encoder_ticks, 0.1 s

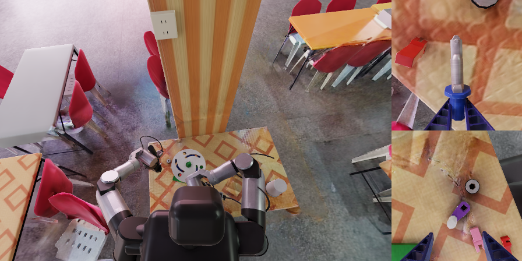R joints -91 -31 93 -121 -80 87 126, 194 -93 178, -3 -35 -94, -97 22 -5, 54. L joints -61 54 -78 -72 80 58 82, 399 278 57, 4 -3 -100, -46 -89 1, 15. Camera 37 -32 1314, 48 2 -88, 0 -100 -2
1010,1693,3107,670,1142,3043,3485,54,1351,2667,1156,1231,2962,2707,2980,15

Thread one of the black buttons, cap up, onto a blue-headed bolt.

1019,1704,3121,676,1149,3043,3484,55,1351,2667,1156,1231,2962,2707,2980,0
